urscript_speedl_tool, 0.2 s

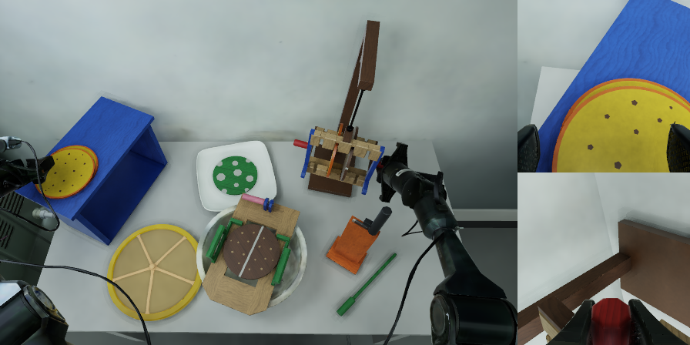R 302 756 470, -3 68 74, -22 71 -66, 17. L -523 652 420, 9 58 81, 99 -14 0, 69. Camera 944, -2 86 51, 100 2 0

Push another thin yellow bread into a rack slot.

speedl(in_tool([0.000, 0.000, 0.000, 0.00, 0.00, 0.00]), a=5) # right
rq_move(255) # right
speedl(in_tool([-0.001, -0.017, 0.007, 0.02, 0.02, 0.01]), a=5) # left
rq_move(75) # left
